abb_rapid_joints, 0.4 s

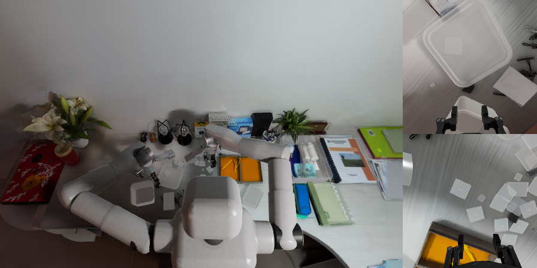R joints 94 7 -112 -69 25 32 66, 456 -14 99, 0 0 -100, 92 39 0, 47. L joints -111 64 128 -109 -76 68 -16, 349 297 97, 0 -2 -100, -75 -66 1, 39. Camera -140 40 1234, 57 0 -82, -1 -100 0
T_ROB_R: MoveAbsJ [93.6,7.4,-112.0,-68.5,25.0,32.5,66.0], vmax, fine, tool0;
T_ROB_R: g_MoveTo 47.0;
T_ROB_L: MoveAbsJ [-111.1,64.2,127.9,-109.4,-76.0,68.2,-16.4], vmax, fine, tool0;
T_ROB_L: g_MoveTo 39.0;

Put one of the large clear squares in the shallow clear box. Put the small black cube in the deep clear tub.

T_ROB_R: MoveAbsJ [93.2,5.8,-116.0,-66.9,27.2,27.9,63.2], vmax, fine, tool0;
T_ROB_R: g_MoveTo 46.5;
T_ROB_L: MoveAbsJ [-111.6,53.7,132.9,-104.5,-79.1,68.2,-16.4], vmax, fine, tool0;
T_ROB_L: g_MoveTo 38.0;
